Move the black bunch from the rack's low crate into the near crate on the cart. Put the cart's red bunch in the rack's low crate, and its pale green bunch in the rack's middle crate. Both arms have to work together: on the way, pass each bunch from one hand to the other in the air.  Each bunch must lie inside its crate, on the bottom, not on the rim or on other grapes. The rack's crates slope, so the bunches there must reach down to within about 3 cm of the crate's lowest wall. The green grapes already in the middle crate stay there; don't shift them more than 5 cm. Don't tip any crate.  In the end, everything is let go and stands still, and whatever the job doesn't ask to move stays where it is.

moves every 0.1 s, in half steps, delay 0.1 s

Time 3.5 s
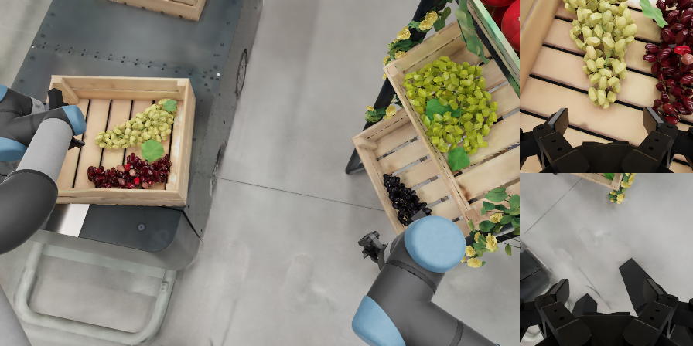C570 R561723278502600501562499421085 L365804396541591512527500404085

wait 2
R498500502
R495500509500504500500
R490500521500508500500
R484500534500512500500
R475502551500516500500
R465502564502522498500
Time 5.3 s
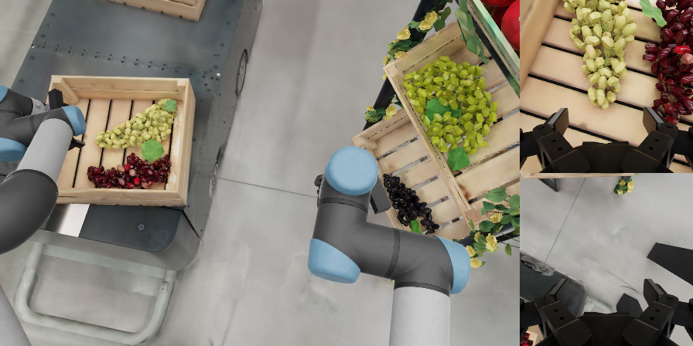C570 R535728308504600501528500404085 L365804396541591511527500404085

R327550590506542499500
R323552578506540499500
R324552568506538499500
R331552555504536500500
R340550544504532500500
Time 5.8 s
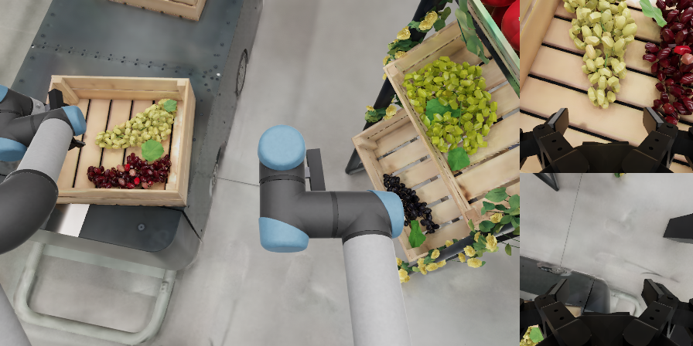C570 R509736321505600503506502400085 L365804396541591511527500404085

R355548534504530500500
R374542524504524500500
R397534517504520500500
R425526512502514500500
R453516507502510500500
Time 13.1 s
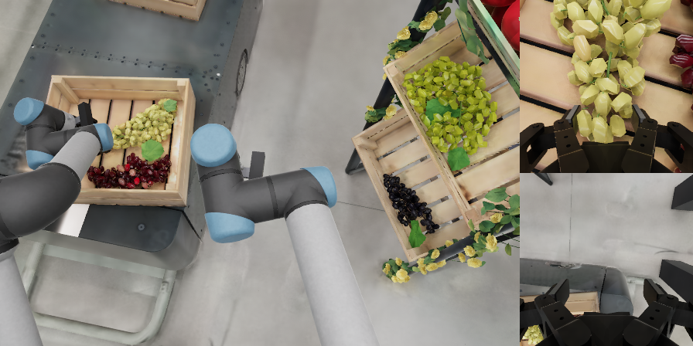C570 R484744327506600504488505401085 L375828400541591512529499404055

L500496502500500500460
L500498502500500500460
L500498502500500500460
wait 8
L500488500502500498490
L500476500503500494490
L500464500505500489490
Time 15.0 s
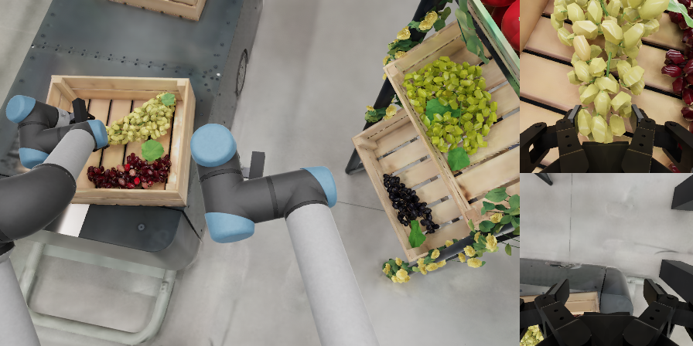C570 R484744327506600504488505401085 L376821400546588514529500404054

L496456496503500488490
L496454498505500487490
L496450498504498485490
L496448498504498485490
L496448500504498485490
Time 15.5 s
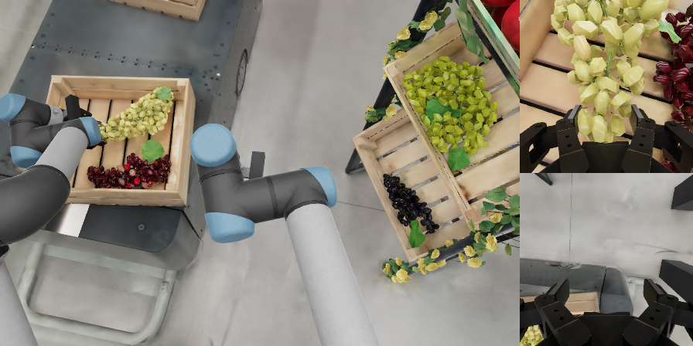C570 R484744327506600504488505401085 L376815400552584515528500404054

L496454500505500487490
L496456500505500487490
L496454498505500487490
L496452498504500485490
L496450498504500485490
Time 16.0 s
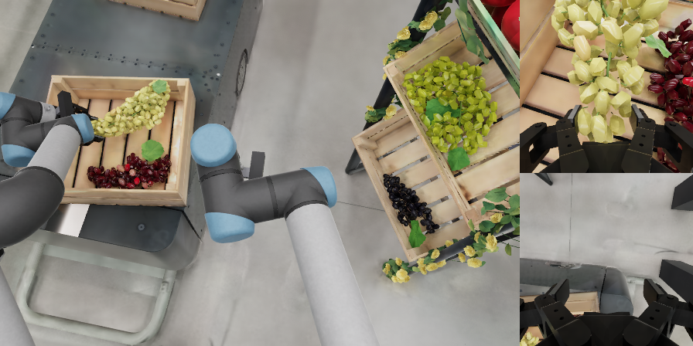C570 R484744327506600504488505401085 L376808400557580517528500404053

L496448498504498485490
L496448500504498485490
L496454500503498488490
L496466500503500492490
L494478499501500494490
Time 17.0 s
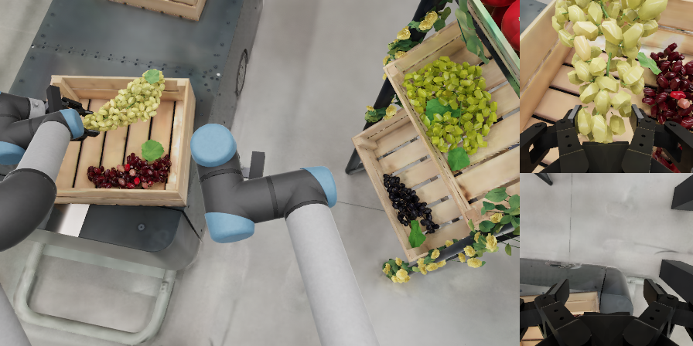C570 R484744327506600504488505401085 L376799400564575518528499404053

hold
hold
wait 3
L520496498
L570482492502506500490
L646462478504514498490
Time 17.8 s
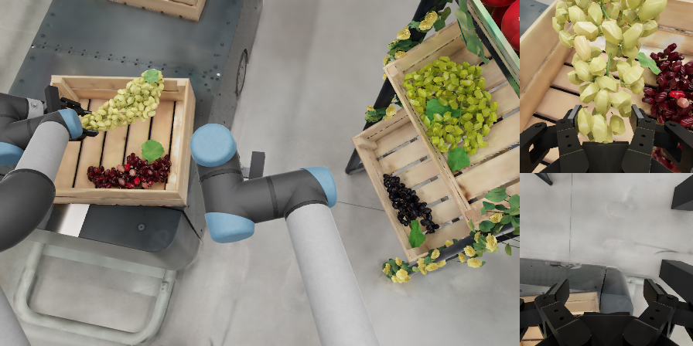C570 R484744327506600504488505401085 L376798400564574519529500404053

L734440452506526495490
L710448455506524495490
L767432420505530491490
L704450433503524494490
L756436391505530491490
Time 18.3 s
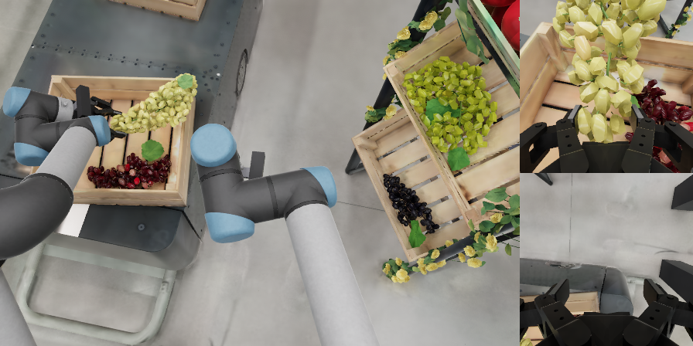C570 R484744327506600504488505401085 L403791394567572514519502402053

L697452410503524494490
L746438360505532491490
L688452385503524494490
L725442332503532490490
L670456365501524492490
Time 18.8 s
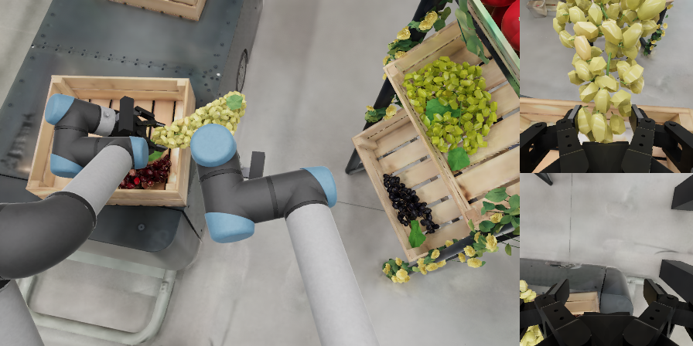C570 R484744327506600504488505401085 L436782379572569506505503400053

L695450316503532490490
L647464355501524492490
L659458315501530492490
L653460296501532490490
L619468334501526492490
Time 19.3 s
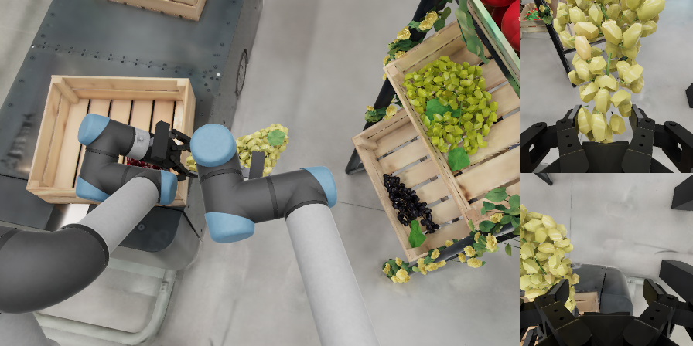C570 R484744327506600504488505401085 L462775355575566497491505400053

L603472336501524492490
L574480371499520494490
L550488408500514496490
L532494440500508498490
L518498466
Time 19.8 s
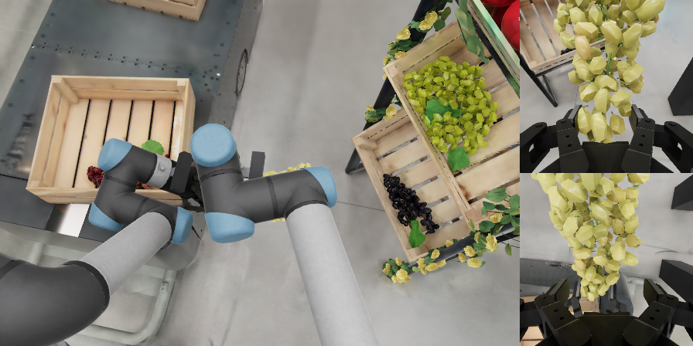C570 R484744327506600504488505401085 L476770333577563488480506402053

L510500481
L507502489
L505502493
L504502496
hold
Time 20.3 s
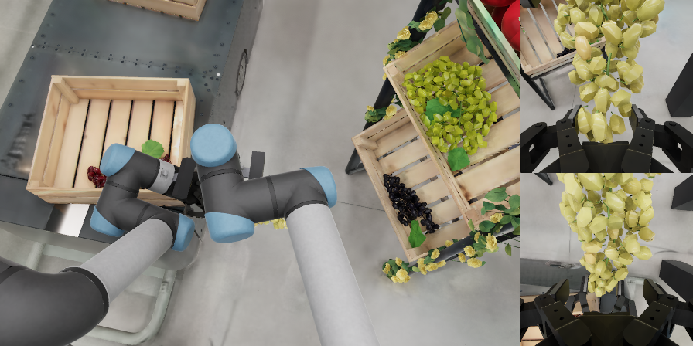C570 R484744327506600504488505401085 L478770330577563487479506402053

hold
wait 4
R500510500 L498492502
R500520500 L498486502500500498490
R502528500 L498480502500500496490
R502532500 L498476502
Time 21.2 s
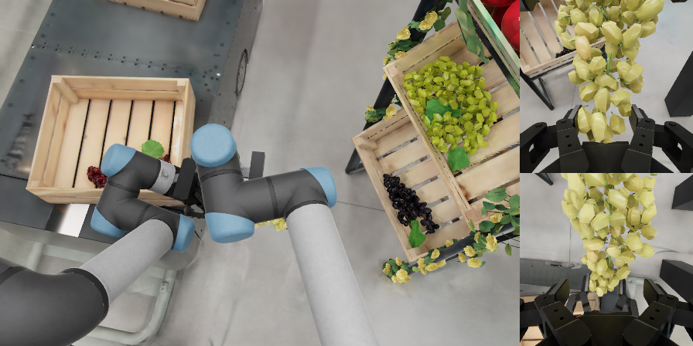C570 R484745327506600504488505401085 L478770330577563487479506402053

R502534500 L498474502499500494490
R502532500 L496474502
R502528498 L496476502
R504526498 L496478502502500496490
R504526498 L498480502
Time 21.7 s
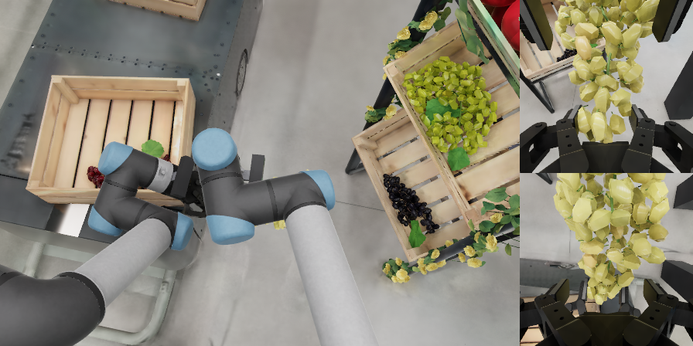C570 R484749327506600505488505401085 L478766330578561487479506402053

R504524498 L498482502
R504524498 L498482502
R502522498 L498484502502500496490
R502520500 L498484502
R502518500 L498486502
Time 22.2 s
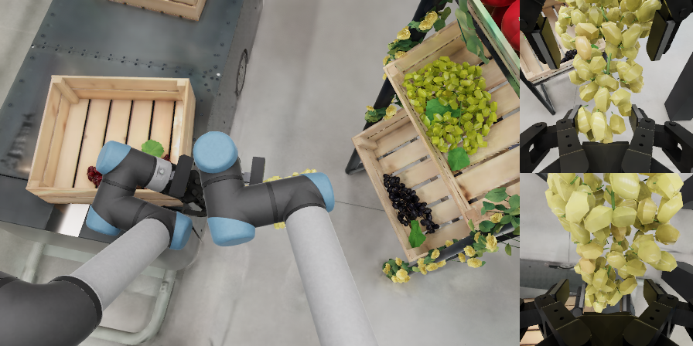C570 R484752327506600505488505401085 L478764330578561487478507403053

R502516500 L498486502
R502516498 L496488502
R504514498 L496488504
R504514498 L496488504
R504514498 L498488504500498498490
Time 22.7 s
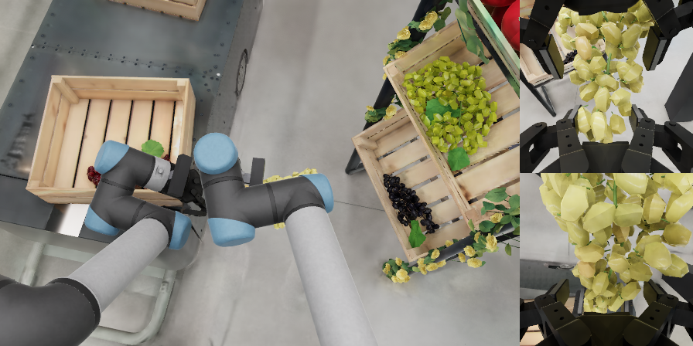C570 R484753327506600505488505401085 L478763330579560487478507403053

R502514498 L498490502
R502514498 L498490502
R502514498 L498490502
R502512498 L498490502500500496490
R502512498 L498490502
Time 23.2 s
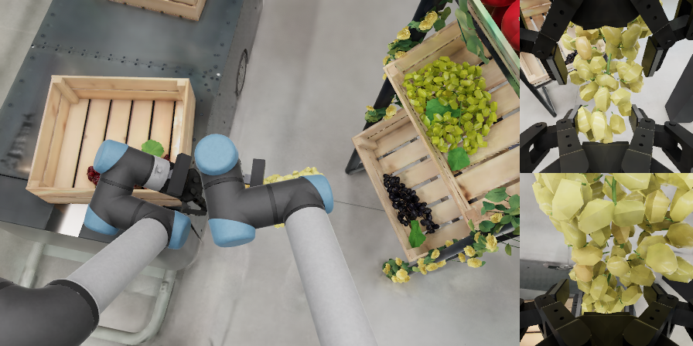C570 R484755328506600505488505401085 L478762330579560487479507403053

R502512498 L498490502
R502512498 L498490502
R502510498 L498492502
R502508498 L498494502
R502508498 L498494502
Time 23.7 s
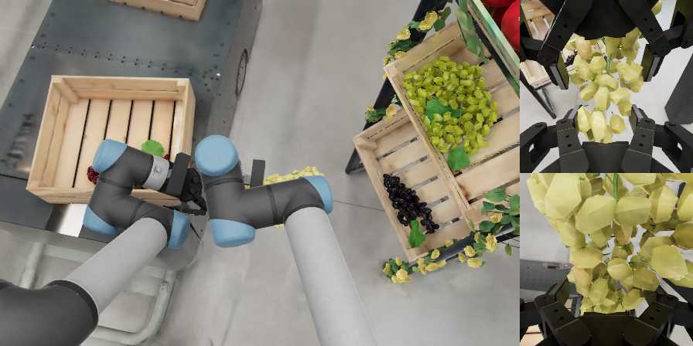C570 R484756328506600505488505401085 L478761330580559487479507403053

R502506498 L498496504
R502506498 L498496504
R502504498 L498498502
hold
hold
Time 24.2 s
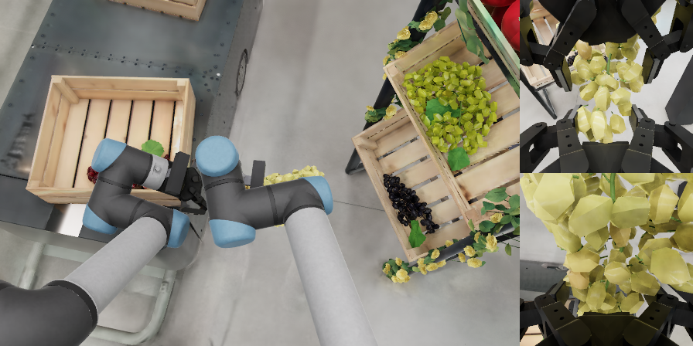C570 R485757327506600504488505401085 L477760330580558487479507403053

hold
hold
R500498500500500500460
R500498500500500500460
R500498500500500500460
hold
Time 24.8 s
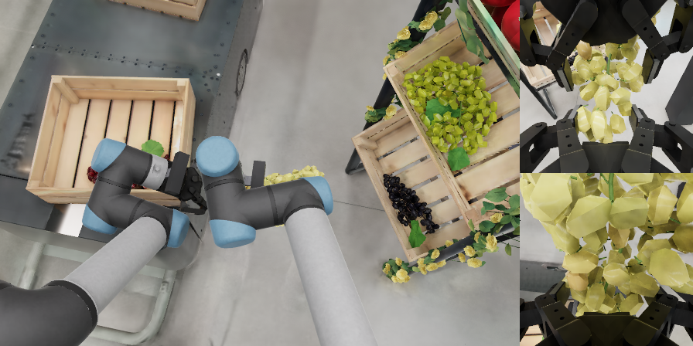C570 R485757327506600504488505401077 L477760330580558487479507403053

R500498500500498500460
R500500500500498500460
R500500500500498500460
R498498500500500500460
R498498500
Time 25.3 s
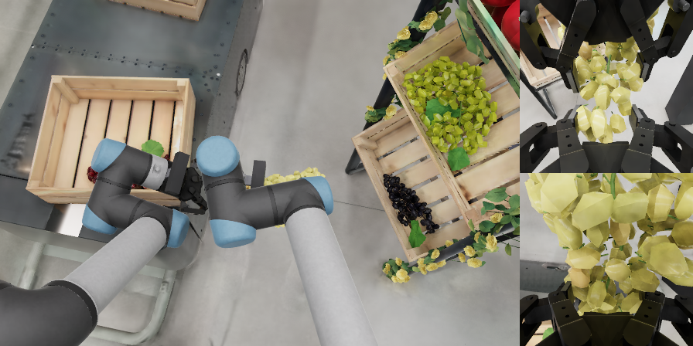C570 R485757327506600504489505401066 L477760330580558487479507403053

R498500500
R498500500
R498500500
R498500500
R498500500
R500500500
R500500500
R500500500 L500498500500500500532
L498498500500500500532
R500500500 L488490501500500500532
L478484504500500500532
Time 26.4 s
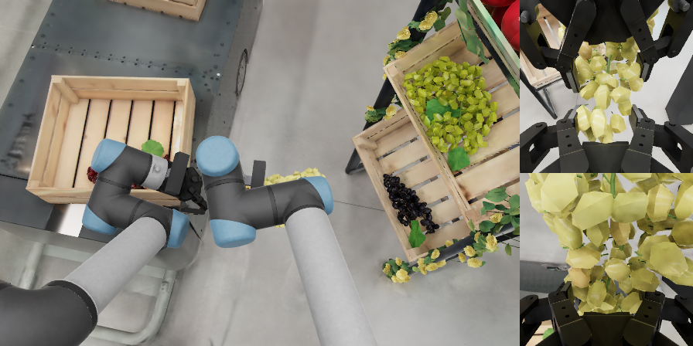C570 R485757327506600504488505401066 L477760330580558487479507403053

R500500500 L470478505500500500531
L465472508500500500516
L463472508
L461470508
L459470509
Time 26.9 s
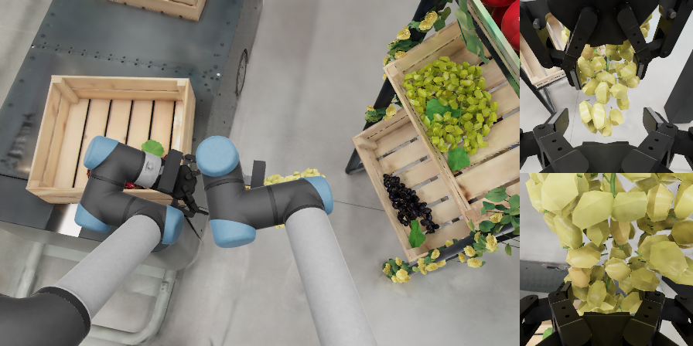C570 R485757327506600504488505401067 L473757330580558487479507403085

L459470509
L459470509
L457468509
L466476506
L476482505
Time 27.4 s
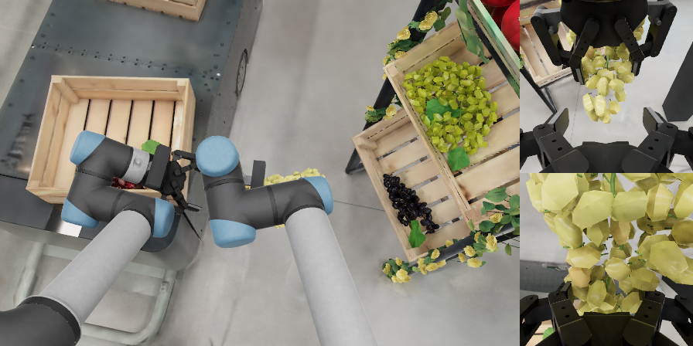C570 R485757327506600504488505401067 L468753331580558487479507403085

L486488504
L492492503
L494496503
L496496502
hold
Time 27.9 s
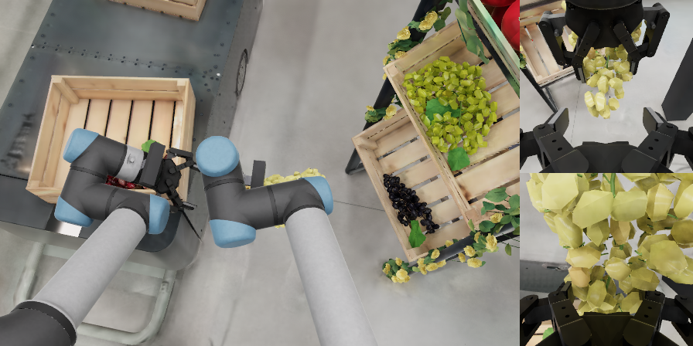C570 R485757327506600504488505401067 L466752332580558487479507403085

hold
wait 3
R506496503
R524490513502496500490
R549480529504492498490
R586466547508488495490
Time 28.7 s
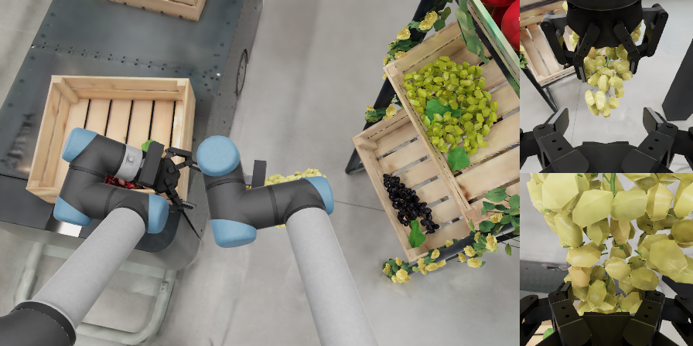C570 R486757328506600504489505401067 L465751332580558487479507403085

R624450563511484493490
R661434577515480488490
R698420583517476486490
R731408583518474480490
R686426564514480484490
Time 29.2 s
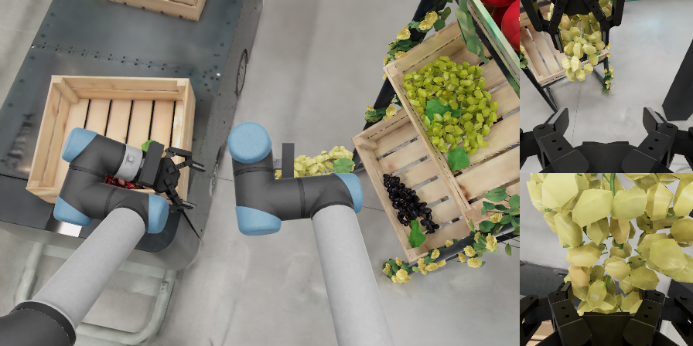C570 R505750337509599510498510401067 L465751332580558487479507403085

R707418556514478480490
R726410545513478476490
R761396536511474471490
R712414525509480475490
R729406513507480471490
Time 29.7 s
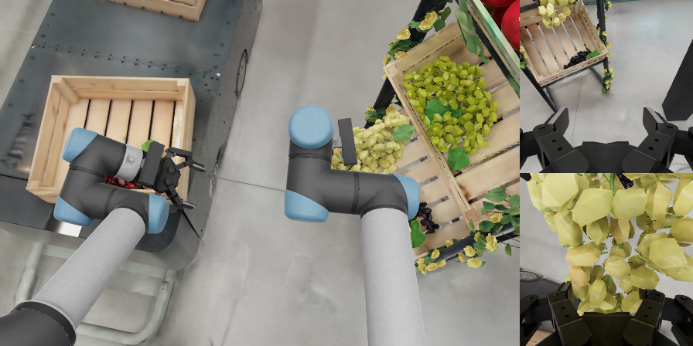C570 R538738345518597518511516402067 L465751332580558487479507403085

R739402498505480469490
R690420493503484473490
R709412481501482472490
R716408466498482468490
R728400453494482466490
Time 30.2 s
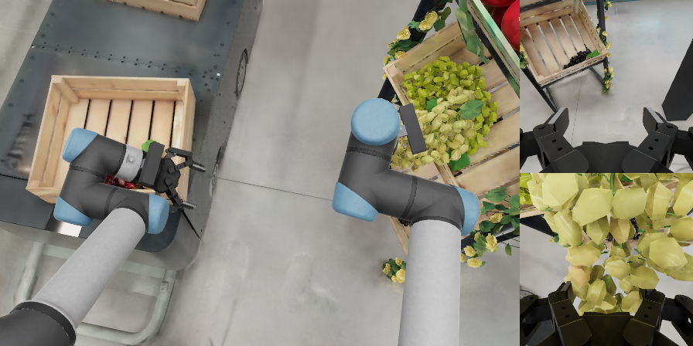C570 R570726345530593522523516404067 L465751332580558487479507403085

R680418458495486472490
R674420451493488473490
R659424446493490475490
R651426443493492475490
R633434447494492479490
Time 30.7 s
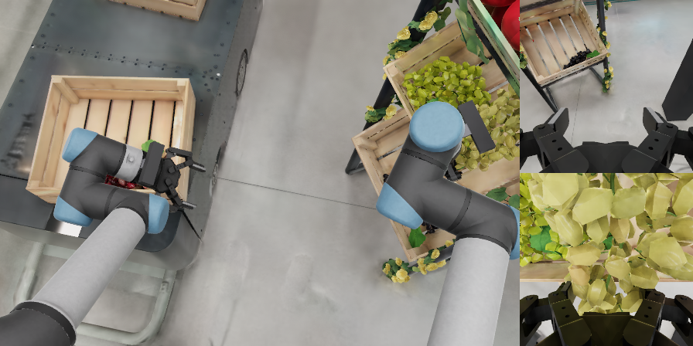C570 R598714338541588522533508406066 L465751332580558487479507403085

R602446457494494483490
R567462470497496488490
R538474484497498492490
R521482492
R510488497
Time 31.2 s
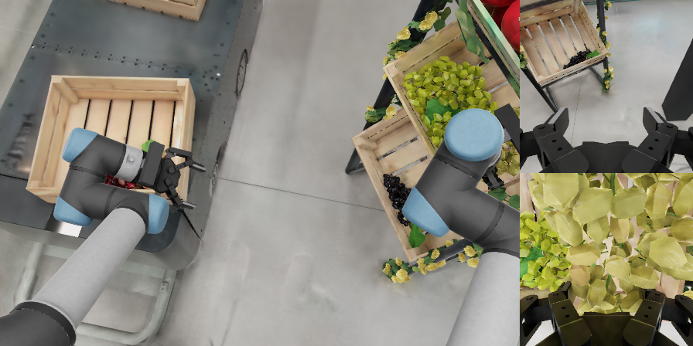C570 R612708331548586520536502407066 L465751332580558487479507403085

R506490499
R504492502
R502492502
R502494502
hold
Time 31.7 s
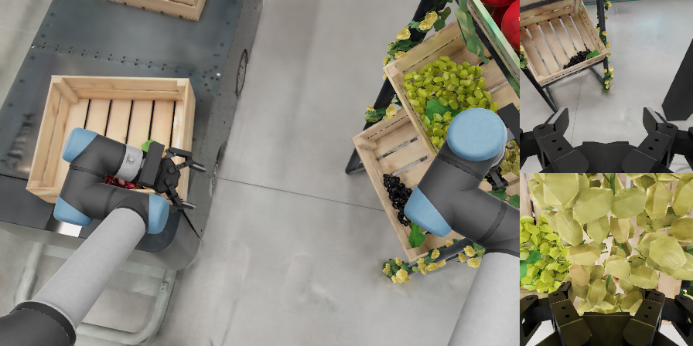C570 R613707331549585520536502407066 L465751332580558487479507403085

hold
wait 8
R506512501 L502502502500498504500
R512522503 L506504503503496508500
R519532504 L509504505503494510500
R525538503500500502490 L513502505504492514500
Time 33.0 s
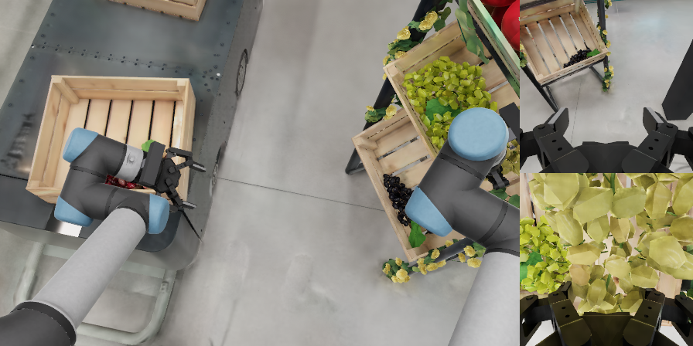C570 R614707332549585520536502407066 L466752332580559487479507402085

R527542505 L513500505504492514500
R529542505 L513498505504492516500
R525538505 L513498505504492514500
R525538505 L513496505504492514500
R527540505498500502490 L513496505504492514500
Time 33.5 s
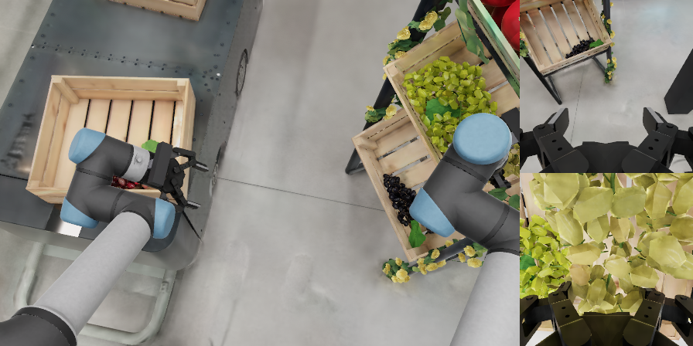C570 R617712332548585521536503407066 L467753333575565491483506402085

R527542505 L513496505504492514500
R529544505 L513496505506492513500
R529544505 L515496506506492513500
R529544505 L515496506506492513500
R527538503 L513496505505492511500
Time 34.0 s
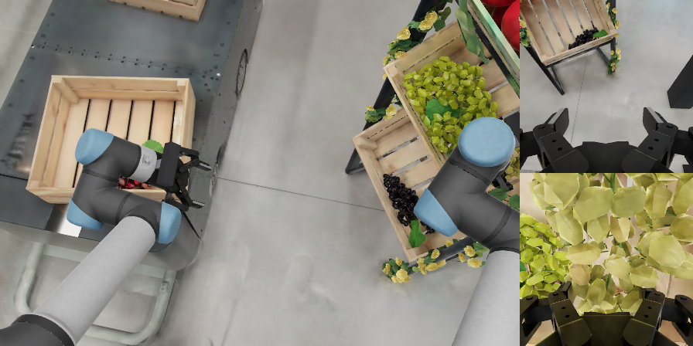C570 R621718333547586520536502407066 L469754334570571495486506401085

R527540503 L513494505503492512500
R527540503500500502490 L513494505504492514500
R527542505 L513494505504492514500
R527542505 L513496505504492514500
R527542505 L515494506506492513500
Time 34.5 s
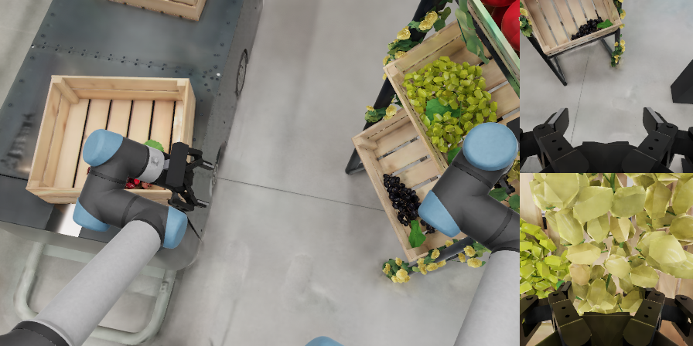C570 R625723334547586520536503407066 L471755334565576498490506401085

R527540505498500502490 L513494507506492513500
R525538503 L513494507506494513500
R518530502 L511492505505496510500
R518528502 L511492505503496508500
R516526502 L509490505503496508500
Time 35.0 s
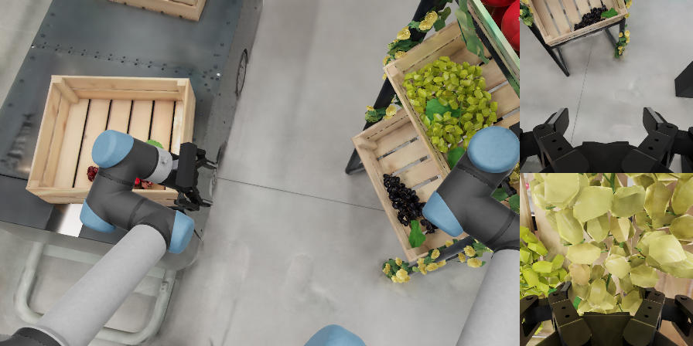C570 R629729334546587520535502407066 L472755335560580502493507401085

R516526502 L509490505503496508500
R516526502 L508490503503496508500
R514524502 L508490503505496506500
R514522502 L508490503505496506500
R512520503 L508490503505496506500
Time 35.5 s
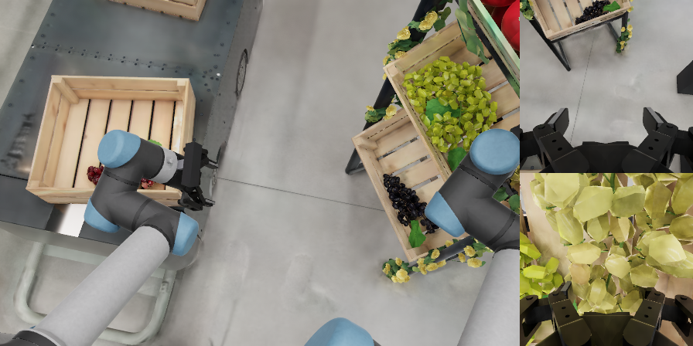C570 R631732335546587520535502407066 L473756336556583503495507400085

R510520503 L506490503502496504500
R510518501 L506492503502496504500
R508516501500500502490 L506492503
R508516501 L506490503502498504500
R508514501 L506490503
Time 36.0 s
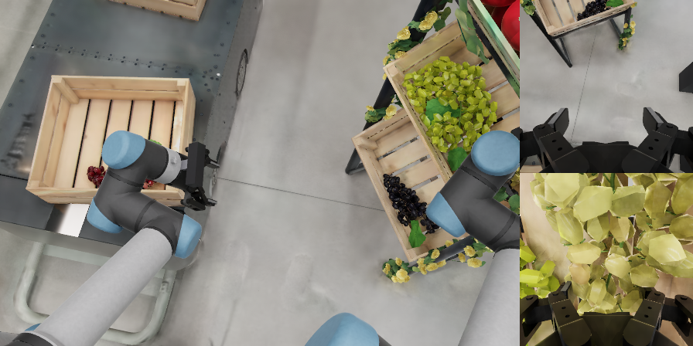C570 R633734335546587520535502407066 L474756336554584505496508400085

R506512501 L506490503
R506512501 L504488502502498502500
R506510501 L504488502
R506510501 L504490502502498502500
R506510501 L504492502
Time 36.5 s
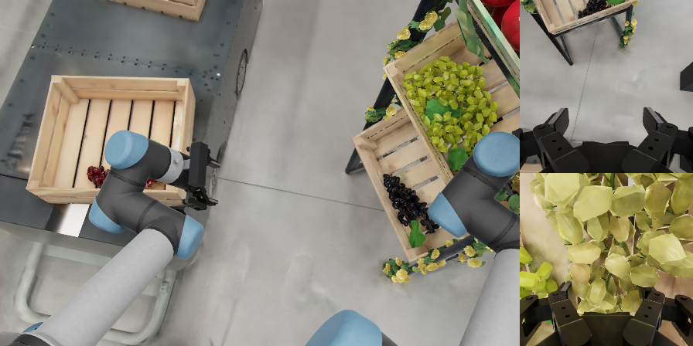C570 R634736335545587520535503407066 L474755336552585506497508400085

R506510499 L502496502
R504510500 L502498502502498502500
R504510500
R504510500 L500502500500498504500
R504510502 L500504500
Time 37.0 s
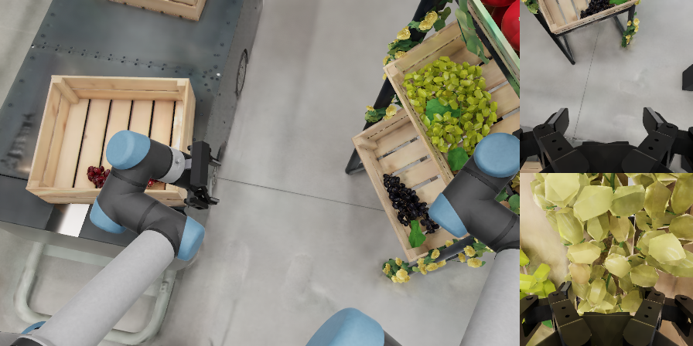C570 R635737335545587520535503407066 L475754337551586507498510400085

R506510501 L500504500
R504510502
R504508500
R502506500
R502504500
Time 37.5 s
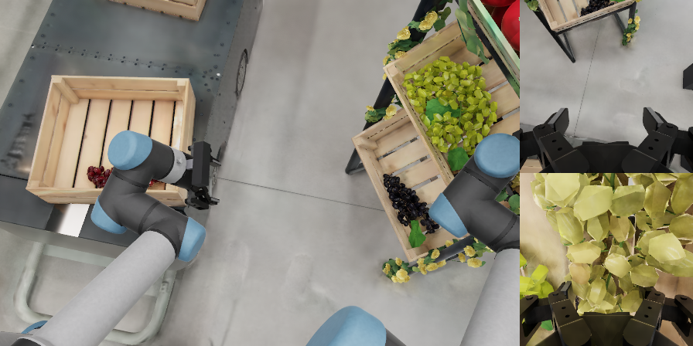C570 R635738335545587520535503407066 L475755337550586507498509400085

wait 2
R498502500500500500514
R498500498500500500514
R490490497500500500514
R483480494500500500514
R477468492500500500510
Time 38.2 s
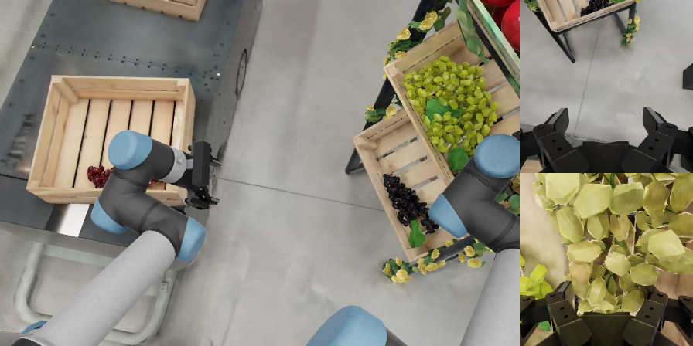C570 R635738335545587520535503407076 L475754337550586507498509400085

R473462491
R471458491
R469456491
R475464493
R475462493
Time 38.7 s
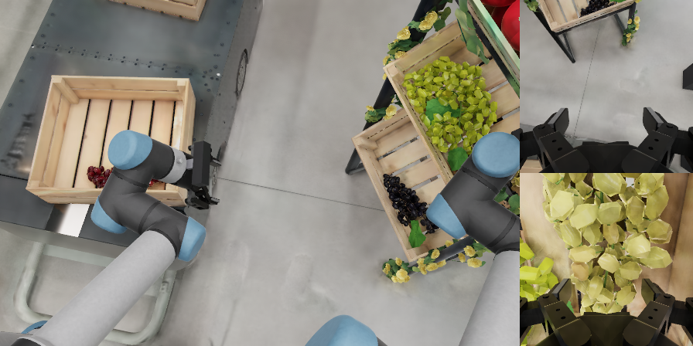C570 R632734334545587519535503407080 L475754337550586507498509400085

R475460493
R473456493
R471452493
R469450493
R469450491
